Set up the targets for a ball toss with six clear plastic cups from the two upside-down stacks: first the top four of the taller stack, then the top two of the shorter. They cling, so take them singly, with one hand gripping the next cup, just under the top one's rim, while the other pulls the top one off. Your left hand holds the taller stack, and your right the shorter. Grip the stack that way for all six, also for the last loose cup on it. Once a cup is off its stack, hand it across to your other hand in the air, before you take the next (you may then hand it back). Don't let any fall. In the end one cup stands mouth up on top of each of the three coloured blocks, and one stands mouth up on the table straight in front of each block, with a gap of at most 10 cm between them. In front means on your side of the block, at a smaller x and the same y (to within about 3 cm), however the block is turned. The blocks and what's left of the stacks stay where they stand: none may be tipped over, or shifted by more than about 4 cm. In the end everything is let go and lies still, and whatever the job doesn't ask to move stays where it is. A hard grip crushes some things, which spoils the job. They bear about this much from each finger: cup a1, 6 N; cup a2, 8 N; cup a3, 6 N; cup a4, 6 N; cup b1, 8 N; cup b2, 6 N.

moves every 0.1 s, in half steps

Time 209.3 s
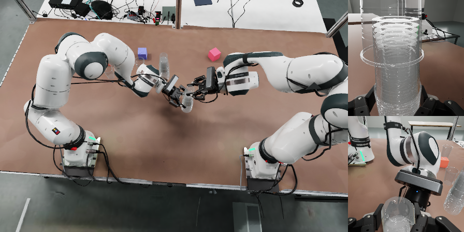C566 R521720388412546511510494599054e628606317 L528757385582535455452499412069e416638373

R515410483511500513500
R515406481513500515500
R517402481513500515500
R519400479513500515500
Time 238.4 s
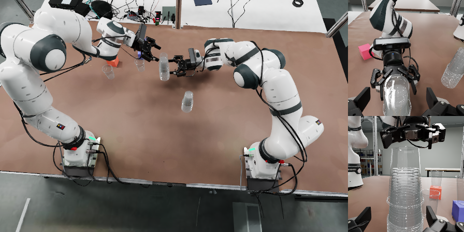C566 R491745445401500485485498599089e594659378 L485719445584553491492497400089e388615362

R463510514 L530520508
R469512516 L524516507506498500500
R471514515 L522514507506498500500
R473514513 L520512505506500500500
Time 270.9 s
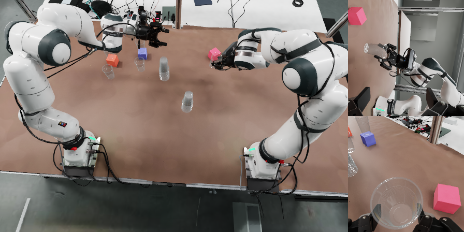C566 R570741454444566551567499575062e616615346 L498694453598515487515401499089e388620370

R535550518488508493500 L483496473548514500500
R531544516490506495500 L483496473546512500500
R527538513490506495500 L483496473546512500500
R527534511490506495500 L483496473546512500500
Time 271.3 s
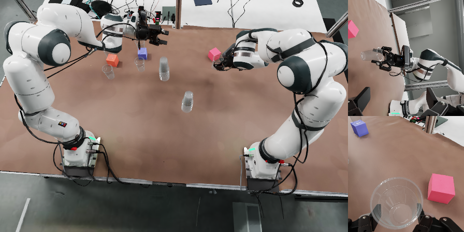C566 R574747456449570550568498573062e614617349 L498694453598515487511404475089e388620370

R523532511490506497500 L483494475542512500500
R520528509492504498500 L483494475536510500500
R518528509492504498500 L485494475532510502500
R520528509492504498500 L485496475530510502500
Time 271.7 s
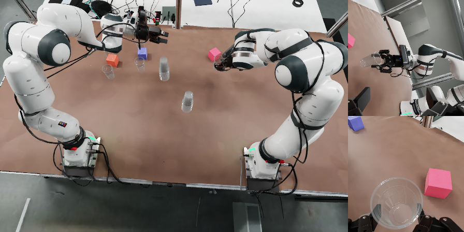C566 R576750457452573549569497572062e613618351 L498694453598515487508410458089e388620370

R520528509492504498500 L485496475530510502500
R516524507492504498500 L483496475526508503500
R512520507492504500500 L483496475562514497500
R508516506494504502500 L483496475598520491500
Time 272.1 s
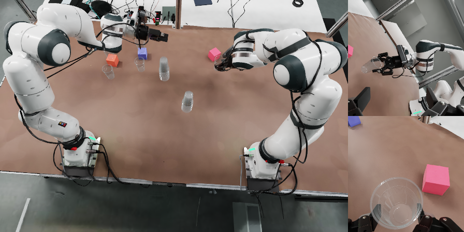C566 R578751457454574548570497572062e613619352 L498694453598515487504421439089e388620370

R506514504494504502500 L485496475626524488500
R506514504494502502500 L485494475637526485500
R506512502494502504500 L485494477633526485500
R504510502 L485492477627524486500
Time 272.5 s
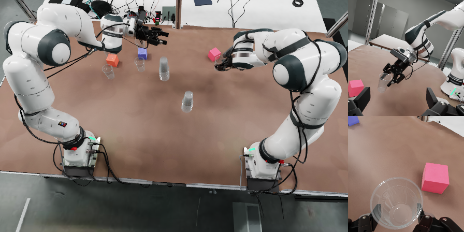C566 R579752458454575548571498571062e613619353 L497695453598516486490477403089e388620370

R502508502 L485490477586518492500
R496504500 L487490477548510498500
R494500498 L487488477520506501500
R494498498 L487490477510504501500
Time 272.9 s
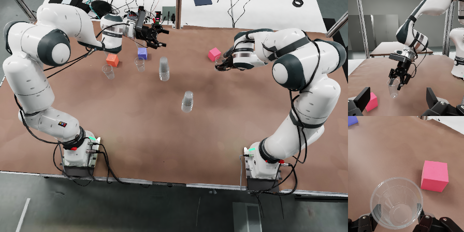C566 R579753458453575547571500571062e613620354 L497695453598516486486505401089e387620369

R494498498 L487490477506504504500
R496498498 L487492477504504504500
L487494479
L489496483
